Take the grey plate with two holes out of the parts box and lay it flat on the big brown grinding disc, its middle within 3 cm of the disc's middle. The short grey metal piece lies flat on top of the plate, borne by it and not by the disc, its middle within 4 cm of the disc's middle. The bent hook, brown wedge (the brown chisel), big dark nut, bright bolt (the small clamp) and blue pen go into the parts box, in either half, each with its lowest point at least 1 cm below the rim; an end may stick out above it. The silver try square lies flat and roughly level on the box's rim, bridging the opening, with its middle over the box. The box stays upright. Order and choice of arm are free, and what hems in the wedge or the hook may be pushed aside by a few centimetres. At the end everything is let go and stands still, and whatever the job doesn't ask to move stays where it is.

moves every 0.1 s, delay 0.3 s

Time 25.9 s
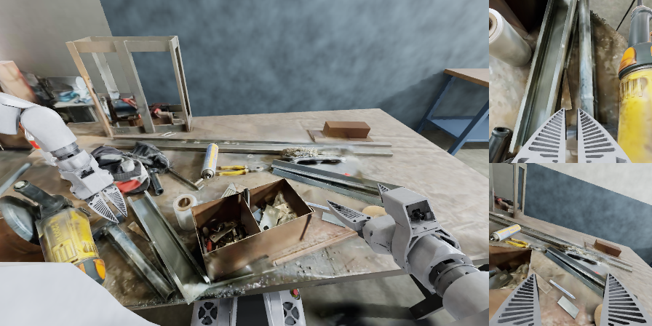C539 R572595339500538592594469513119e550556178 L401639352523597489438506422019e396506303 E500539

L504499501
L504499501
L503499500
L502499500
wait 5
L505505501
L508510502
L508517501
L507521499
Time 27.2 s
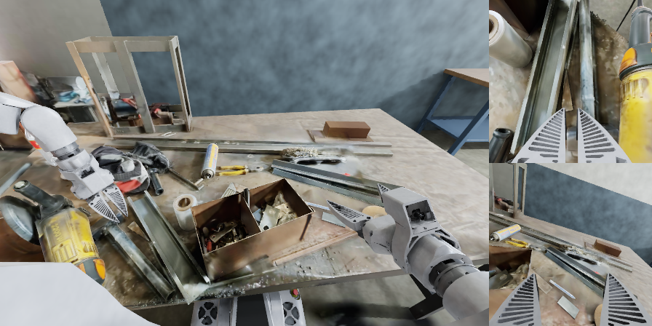C539 R572595339500538592594469513119e550556178 L402639352524596489438507422019e397506303 E500539

L503521496
L500519495
L500513498500500501514
L500507502500500501514
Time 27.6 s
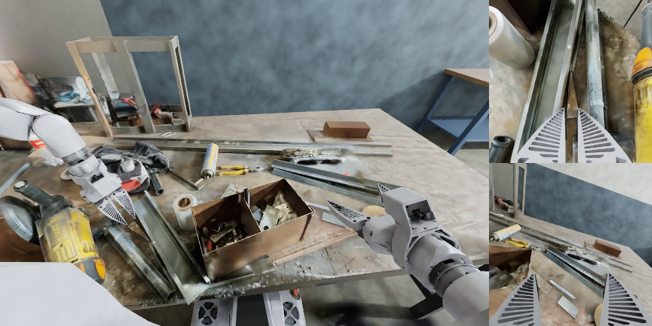C539 R572595339500538592594469513119e550556178 L406644353525596490438508422019e398509305 E500539

L500503504500500501516
L501502505500500501511
L501504502
L499507499500500500496
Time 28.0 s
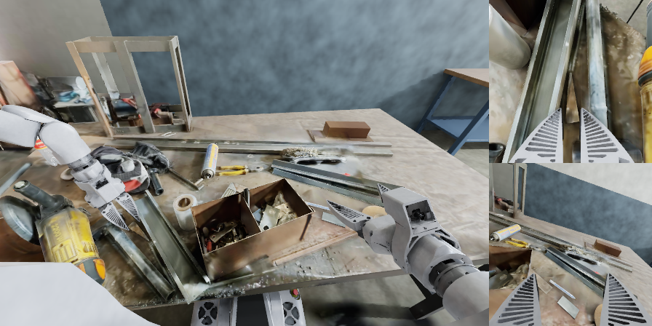C539 R572595339500538592594469513119e550556178 L406648352525596489438507422033e399511306 E500539

L499508498500500500491
L499507497500500501493e498504498
L498505498e497503497
L496506497
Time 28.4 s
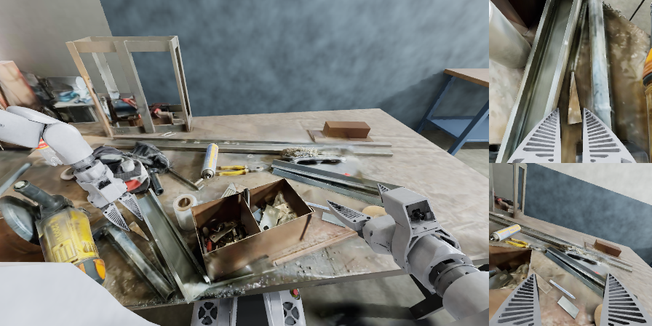C539 R572595339500538592594469513119e550556178 L407650353525596490438508422036e400512307 E500539

L496506496499500501477
L496505496499500501477
L495503497499500501490
L495501498
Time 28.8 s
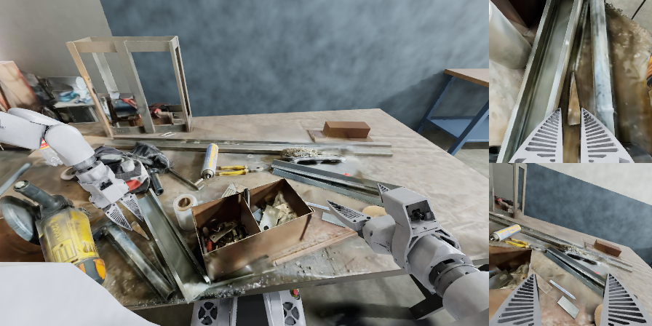C539 R569596338499538592594469514119e547557176 L405651350526596490439508421025e396513304 E500539

L496501498
L497501498
L497501498
L497501498
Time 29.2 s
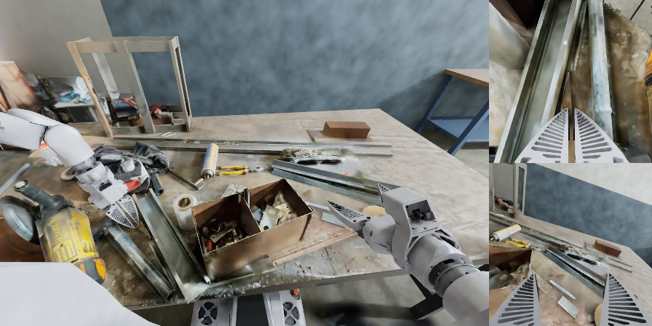C539 R569596338499538593594469514119e547557176 L404651350526596490439508421008e396513304 E500539

L497501498
L498501498
L498501499
hold
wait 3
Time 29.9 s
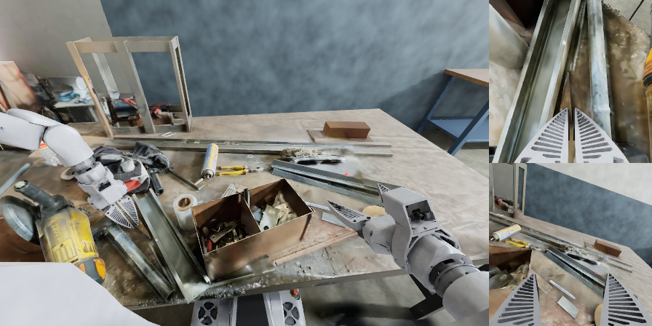C539 R569596338499538593594469514119e547557176 L404651350525596490439508421008e396513303 E500539

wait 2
L499500500501500501500
L499499500
L499497500502502502500
L500496501502502503500
L502494503503502503500
L500493503504503503500
L501494504504503503508
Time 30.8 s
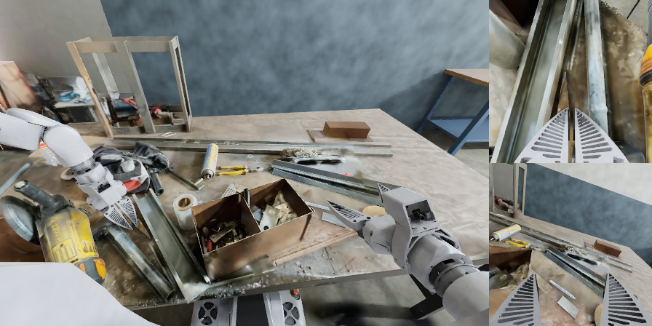C539 R569596338499538593594469514119e547557176 L403651349523597490437507422008e394511302 E500539

L503495507504503503508
L504497507504503503510
L504498506503502503507
L503499505502501502506
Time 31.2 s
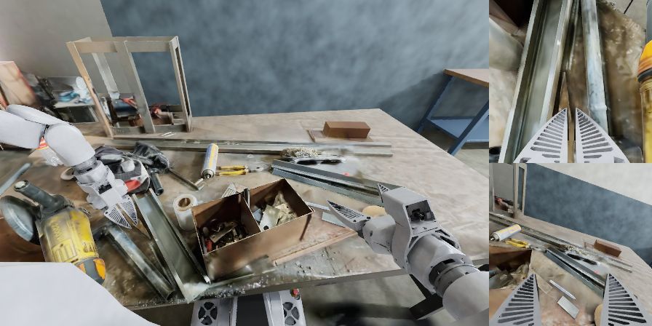C539 R569596338499538593594469514119e547557176 L403649349518598493434507425013e392507298 E500539

L502499504502501502500
L501501503501501501512
L502501503501501500511
L502501503500500500512
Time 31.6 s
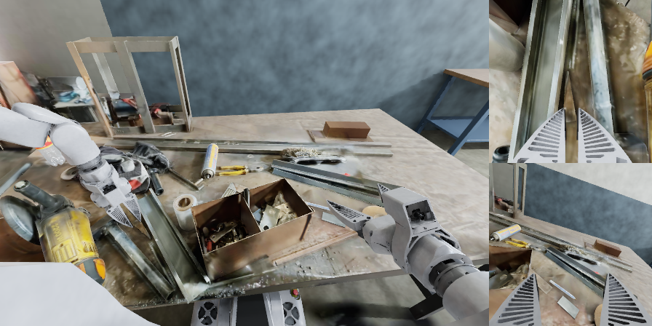C539 R569596338499538593594469514119e547557176 L404648351514599496432507427021e391505297 E500539

L503500502500500500507
L503503502
L502505501
L502506501501500499495
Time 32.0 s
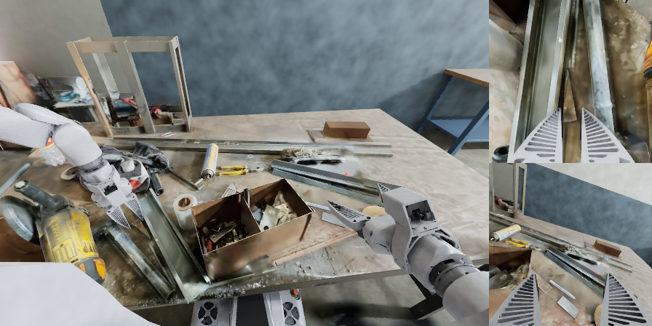C539 R569596338499538593594469514119e547557176 L404649351513599496431506428034e391505297 E500539

L501506502501500499495
L501505501
L501504501
L501502502
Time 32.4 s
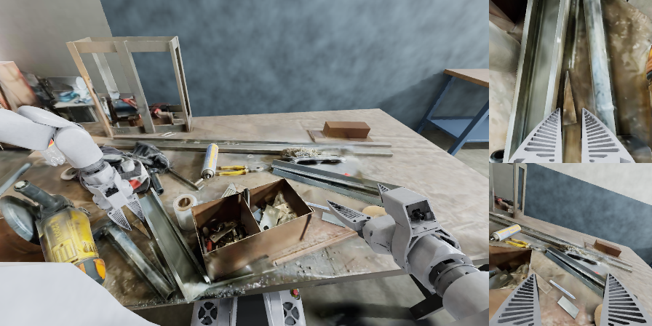C539 R569596338499538593594469514119e547557176 L405651351514599497432507427033e391506297 E500539

L500501502
L500500502500500500478
L501500502500501500478
L502499502501501500487
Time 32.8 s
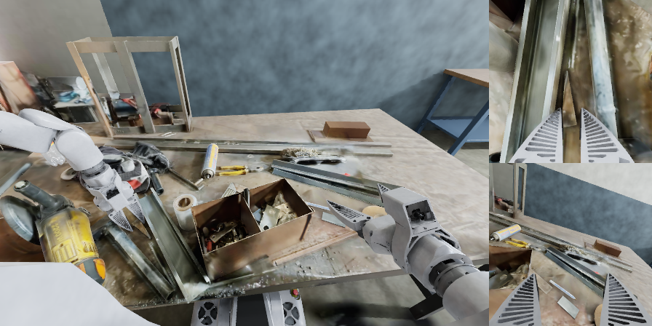C539 R569596338499538593594469514119e547557176 L405652351514599497432507427031e392507298 E500539

L502499501501500500487
L501499502500500500487
hold
hold
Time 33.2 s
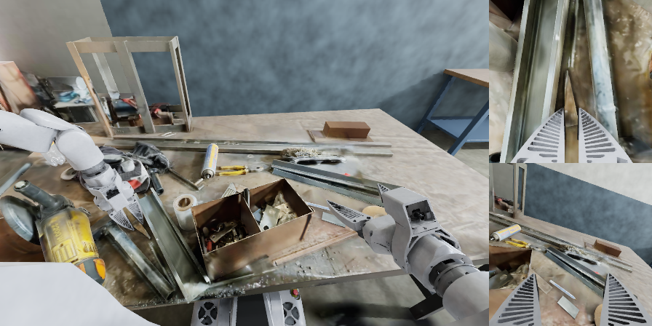C539 R569596338499538593594469514119e547557176 L405652351514599497431507428023e392507298 E500539

L503500500
L503500500
L502499500
L502499500
